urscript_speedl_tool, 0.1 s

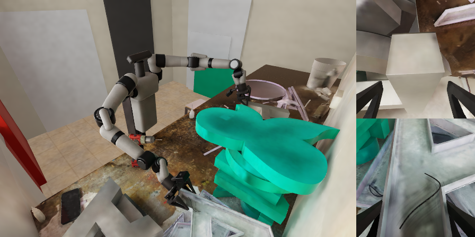R 49 671 392, 76 46 -45, -49 -5 -87, 68. L 446 544 986, 43 88 -18, 44 -4 90, 78. Camera 804, 0 56 83, 100 0 0

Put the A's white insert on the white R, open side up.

speedl(in_tool([-0.014, -0.007, 0.002, 0.00, 0.00, 0.00]), a=5) # right
rq_move(177) # right
speedl(in_tool([0.002, -0.001, 0.024, 0.00, 0.00, 0.00]), a=5) # left
rq_move(33) # left
